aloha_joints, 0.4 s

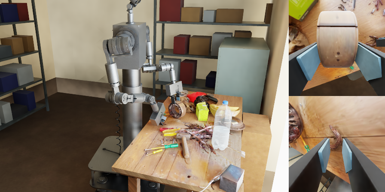R joints 98 -91 24 69 12 -40 -99, 249 -54 22, 20 52 -83, -28 -78 -56, 22. L joints -97 -102 154 -91 5 94 -30, 344 105 135, 18 -12 -98, -56 -83 0, 55. Torso joints 119. Base. Camera 421 -1823 879, -16 93 -34, 99 17 0
[-1.699, -1.787, 2.688, -1.581, 0.088, 1.649, -0.516, 0.67, 1.718, -1.591, 0.416, 1.211, 0.212, -0.704, -1.721, 0.27, 0.119, 0.000, 0.000, 0.000]

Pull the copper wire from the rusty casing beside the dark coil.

[-1.699, -1.787, 2.688, -1.582, 0.088, 1.649, -0.516, 0.17, 1.667, -1.604, 0.494, 1.335, 0.166, -0.806, -1.600, 0.27, 0.119, 0.000, 0.000, 0.000]
